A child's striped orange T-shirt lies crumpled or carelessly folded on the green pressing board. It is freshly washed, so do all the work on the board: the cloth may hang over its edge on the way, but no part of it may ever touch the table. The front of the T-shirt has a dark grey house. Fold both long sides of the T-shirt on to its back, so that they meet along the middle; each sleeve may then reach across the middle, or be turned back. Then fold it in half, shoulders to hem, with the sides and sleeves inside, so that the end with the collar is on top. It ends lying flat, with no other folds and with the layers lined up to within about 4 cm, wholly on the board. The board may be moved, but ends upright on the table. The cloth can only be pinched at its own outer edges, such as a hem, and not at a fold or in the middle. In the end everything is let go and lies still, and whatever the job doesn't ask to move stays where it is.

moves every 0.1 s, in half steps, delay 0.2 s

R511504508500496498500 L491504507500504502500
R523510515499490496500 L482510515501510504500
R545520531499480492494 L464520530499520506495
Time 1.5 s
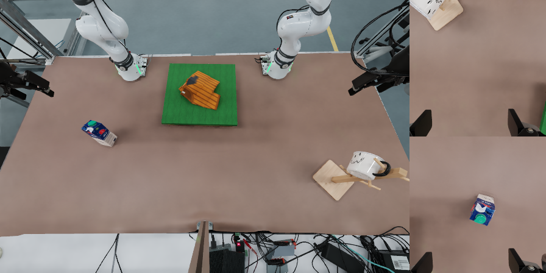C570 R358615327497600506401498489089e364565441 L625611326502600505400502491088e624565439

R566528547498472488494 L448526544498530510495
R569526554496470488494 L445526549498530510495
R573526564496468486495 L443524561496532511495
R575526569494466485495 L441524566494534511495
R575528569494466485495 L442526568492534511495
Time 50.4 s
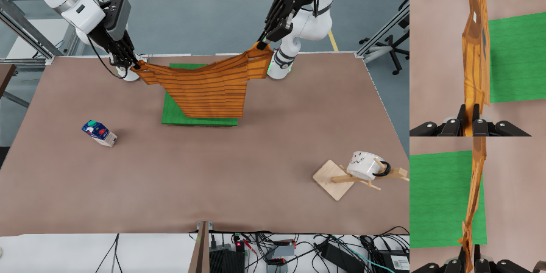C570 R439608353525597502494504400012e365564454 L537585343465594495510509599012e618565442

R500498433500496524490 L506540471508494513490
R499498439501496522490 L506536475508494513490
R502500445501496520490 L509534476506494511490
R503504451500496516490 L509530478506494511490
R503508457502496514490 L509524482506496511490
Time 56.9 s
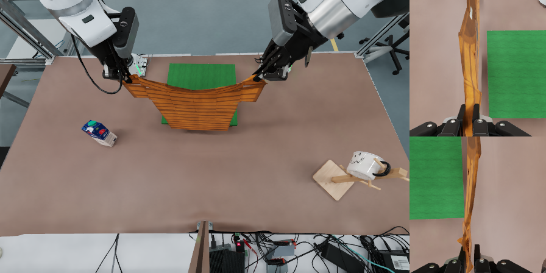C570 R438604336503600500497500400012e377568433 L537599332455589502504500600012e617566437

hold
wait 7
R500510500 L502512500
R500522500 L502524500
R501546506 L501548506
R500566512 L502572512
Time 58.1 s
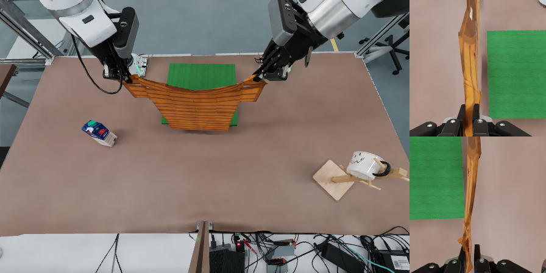C570 R438605336503600500497500400012e376567434 L537599332455589502504500600012e617566437

R500574536 L501582534
R497574561 L505582560
R497550559 L508558564
R498530577 L513534585494502503490
R500514589 L517518599493502505490
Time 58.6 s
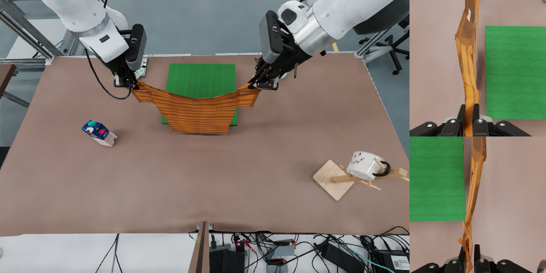C570 R439618340503600501498501400012e374566440 L536612335457590504503497600012e618565440

R502506593 L516512605493500505490
R503506599 L515512613493500505490
R503506601 L514514617495500505490
R503506599 L514516615497498507490
R505514596 L511524614497496507490
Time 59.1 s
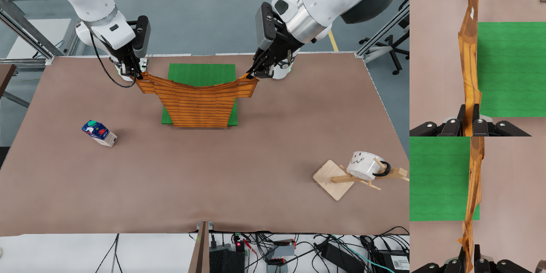C570 R439620356504600501498501400012e368564452 L537613350458591503505498600012e622564453

R505522596496504501490 L511532612495496507490
R503524587494504501490 L512538603495496507490
R503536583494504501490 L511550599493496507490
R502546581492504501490 L513560595493494505490
R503550574492504501490 L513564587493494505490
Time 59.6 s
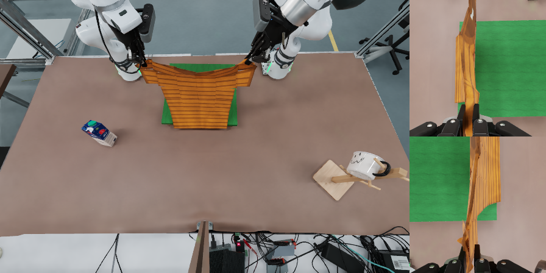C570 R439623373503600501498501400012e361564464 L538616367457590503506499600012e628565468

R503556572492504501490 L513572585493494505490
R503560572492504501490 L513576583493494507490
R502560568492504501490 L514578581491494507490
R502560568492504499490 L516580580491494505490
R503560570492502499490 L517580582491494505490
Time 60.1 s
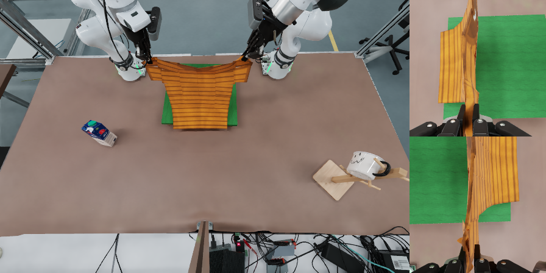C570 R440635386503600499497499400012e355566474 L537627381457590502505501600012e633568480

R502558568490502500490 L518576580491494505490
R503558570490502500490 L518578578489494506490
R503558570490504500490 L520578578489494506490
R502556568490504500490 L521578574489492506490
R502556568490504502490 L523578573489492506490
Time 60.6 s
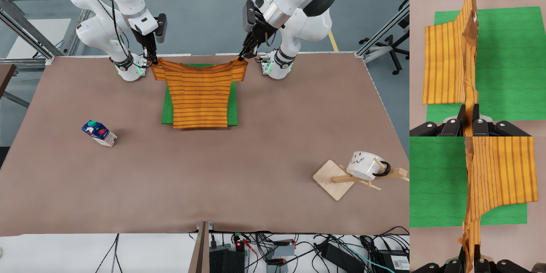C570 R440648399503600496497496400012e350569482 L537640394457590500506503600012e639573490

R502556568490502500490 L523578571489492506490
R504552566490502500490 L525576569489492506490
R504554566490502500490 L526576567489492506490
R504554566490502500490 L526578565489492506490
R506552566490502500490 L528576561489492506490
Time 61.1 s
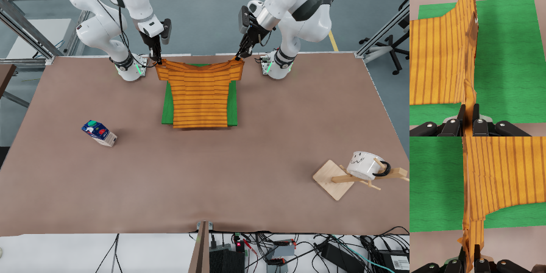C570 R440661411503600493496494400012e346572488 L537653408457590497506506600012e645579498

R506552566488502500490 L530578560490492500490
R506554568488502500490 L529578558493492491490e533558554
R506552566488502500490 L529574554494492487490e518550550
R506552566486502498490 L528574548491492483490
R506554566484500498490 L530576548489494479490
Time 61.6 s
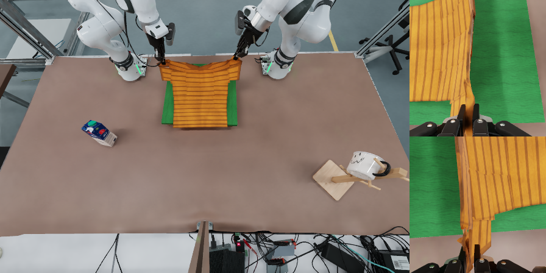C570 R441674423502599490495490401012e342575492 L538666422462592496506507600012e651584503

R506552564484500498490 L530576548489496479490
R505554562480500499490 L528578550484498478490
R505554562476500500490 L528580548481498479490
R507554560474500500490 L527580544479498479490
R509556561472498500490 L526582540475500482490
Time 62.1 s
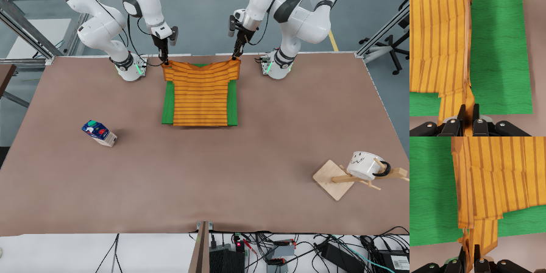C570 R441687434502598482494482402012e339578495 L539678435477597490509512599012e651587507

R510558563472498500490 L522582537471502484490e505534532
R512558565474498500490 L519580531472504488490e503534532
R513564569474496502490 L517580532470508490490
R515568571476494502490 L513578530469510493490
R516562564480494503490 L510566523471510496490
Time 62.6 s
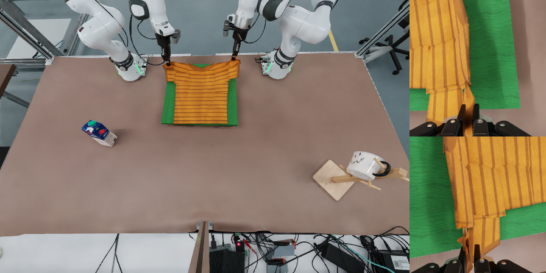C570 R440698443502593463494463407012e339581499 L541693447489596475516527595012e652592511

R515556556481492507490 L509560519473512498490
R516546552481492509490 L508552511476512500490
R522536551483492509490 L509546505478510499490
R524528551485492508490 L508538499482508501490
R524522549487492508490 L507530493484508500490
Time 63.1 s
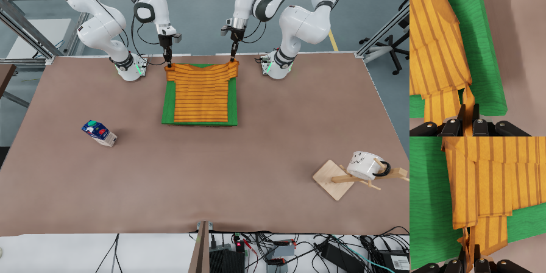C570 R439707448502586449497449414012e342583505 L542703455489591459526542587012e653597515

R515520544487492510490 L506522485484506502490e510536523
R511518543489492510490 L513522480484504500490e512540523
R508516541489494510490 L520524475484502498490
R508512539489494510490 L524526472484500498490
R508508537487494510490 L528528469483498497490
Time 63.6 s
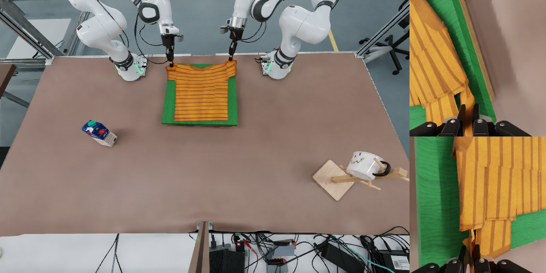C570 R441710451502582443501443418012e345586509 L539706460484587454533549581012e654600517

R509504535485494510490 L530528471483498497490
R511502533489496508490 L529524467487496496490
R511500531491496505490 L529520465489496496490e511534517
R510500527495496505490 L529518463493494495490e508528513
R510500527495496505490 L529516463495492497490
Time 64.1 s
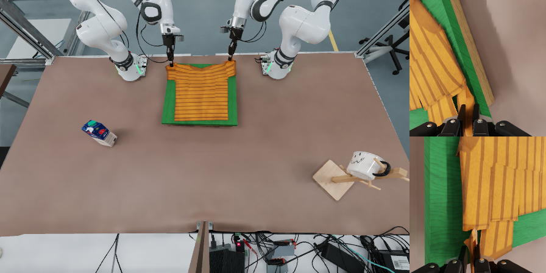C570 R441711453500579439504439421012e346587511 L539708462482584449536554576012e656604518

R510500527497498505490 L529514463495492497490
R512500526496498503490 L529514463495492497490
R512500524 L529514463495492497490
R509500517 L529514463495492497490
R505500509 L529514463495492497490
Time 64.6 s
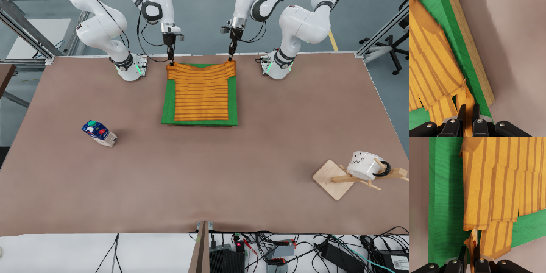C570 R442711455500578437505437422012e347588512 L539708462482584448536555576012e656604519

L529514463495492497490
L529514463495492497490
L527514463495492497490
L527514463495492497490
R500500500 L500500500500500500490
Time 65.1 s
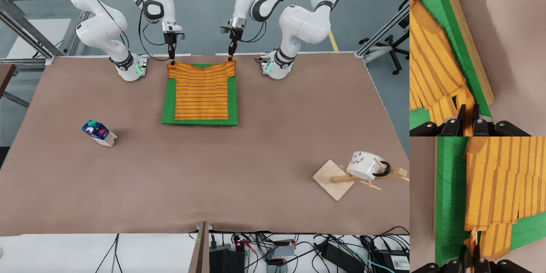C570 R443710456500577437505437423012e347588512 L539708461482584448536555576012e656604519

hold
L503500495
L511502478
L515502467
L517502463496494499490e500500500
L517502463496494499490e500500500
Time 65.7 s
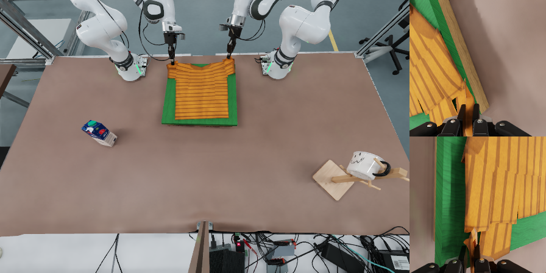C570 R443710456500577437505437423012e347588512 L537708466480584450538554575012e656604519

L519504455493492497490
L519504453490492498490
L521508442479490495490
L524510430470486492490
L521510428469486493490
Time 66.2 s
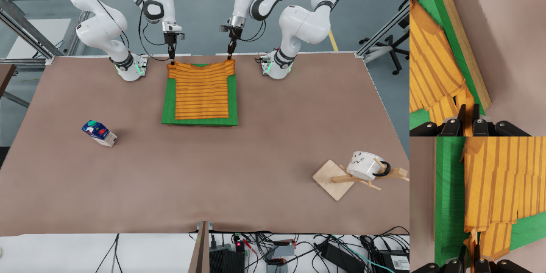C570 R443710456500577437505437423012e347588512 L538708463482584448537554575012e656605519

L516510435472488492490
R498502500500500500520 L509508452479492495520
R498502500500500500520 L503506469487494496520
R500502500500500500520 L501504480491494497520
R500500500500500500510 L496498484494496499510
